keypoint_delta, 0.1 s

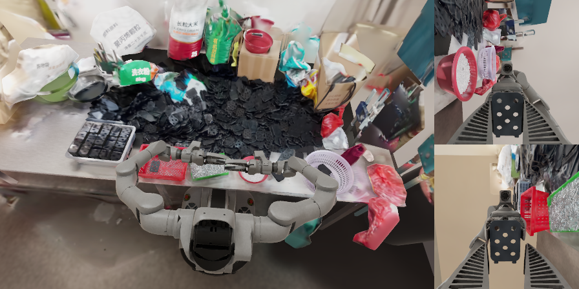R 65 1137 598, -100 0 5, 1 100 0, 65. L 47 1135 627, 99 0 -14, 0 -100 -1, 53. Camera 1346, 1 84 54, 100 -1 0

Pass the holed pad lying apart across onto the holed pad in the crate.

R500500499501493500500502500 L500500500500504500500495499
